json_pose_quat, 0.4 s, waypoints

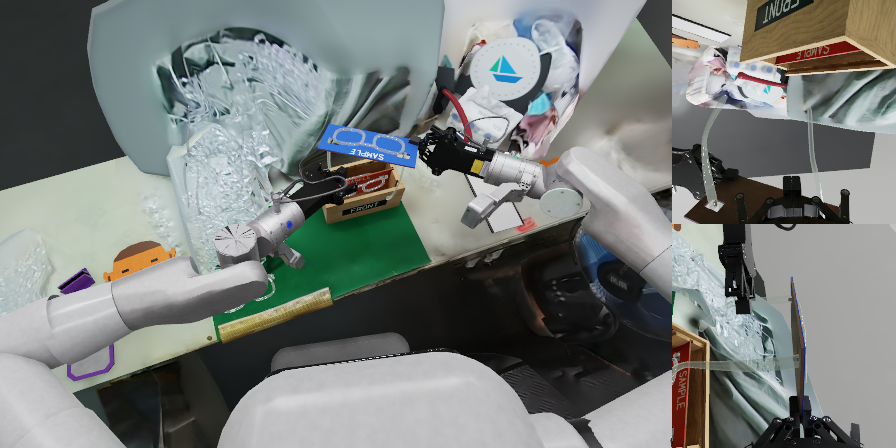R 479 -179 275, 54 84 -9, 35 -12 93, 2. L 461 -42 232, 62 -72 -31, 70 69 -18, 0. Camera 119 20 844, 37 -5 -93, -15 -99 0
{"right": {"position": [0.479, -0.179, 0.275], "rotation": [0.069, 0.336, 0.658, 0.670], "gripper": 0.002}, "left": {"position": [0.461, -0.042, 0.232], "rotation": [0.508, 0.265, 0.765, -0.292], "gripper": 0.000}}

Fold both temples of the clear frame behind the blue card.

{"right": {"rotation": [0.068, 0.336, 0.659, 0.670], "gripper": 0.000}, "left": {"position": [0.456, -0.066, 0.247], "rotation": [0.509, 0.267, 0.764, -0.295]}}
